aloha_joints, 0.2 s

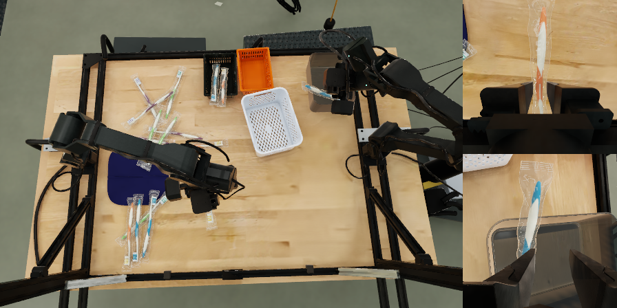R joints -50 55 44 -49 0 -47, 183 -307 143, 39 32 -86, 92 -11 37, 26. L joints -16 113 95 -64 4 65, -125 69 119, -12 -13 -98, 15 -98 11, 17. Camera -270 3 1027, 26 -1 -96, -3 -100 0
[-0.274, 1.972, 1.663, -1.108, 0.075, 1.143, 0.22, -0.871, 0.961, 0.764, -0.858, -0.004, -0.821, 0.32]

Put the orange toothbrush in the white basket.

[-0.111, 2.028, 1.818, -1.102, 0.189, 1.188, 0.00, -0.871, 0.961, 0.764, -0.858, -0.004, -0.821, 0.32]
